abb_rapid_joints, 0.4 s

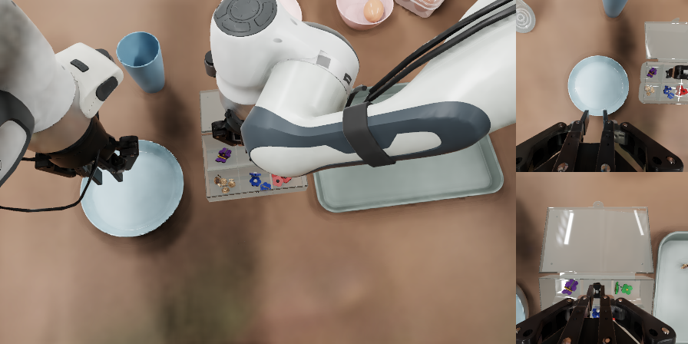R joints 44 50 10 -81 -12 131 57, 441 50 38, 0 0 -100, 0 -100 0, 14. L joints -19 -6 -17 -147 -1 141 -36, 363 272 163, 1 0 -100, 2 -100 0, 27. Camera 110 74 750, 36 -4 -93, -13 -99 -1
T_ROB_R: MoveAbsJ [44.1,50.1,10.5,-81.5,-11.7,131.3,57.3], vmax, fine, tool0;
T_ROB_R: g_MoveTo 14.1;
T_ROB_L: MoveAbsJ [-19.0,-6.1,-17.0,-147.1,-1.4,141.3,-35.7], vmax, fine, tool0;
T_ROB_L: g_MoveTo 26.8;

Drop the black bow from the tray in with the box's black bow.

T_ROB_R: MoveAbsJ [43.9,48.4,10.6,-83.4,-11.6,131.5,57.4], vmax, fine, tool0;
T_ROB_R: g_MoveTo 29.1;
T_ROB_L: MoveAbsJ [-18.9,-5.6,-17.0,-146.8,-1.4,141.4,-35.8], vmax, fine, tool0;
T_ROB_L: g_MoveTo 27.1;
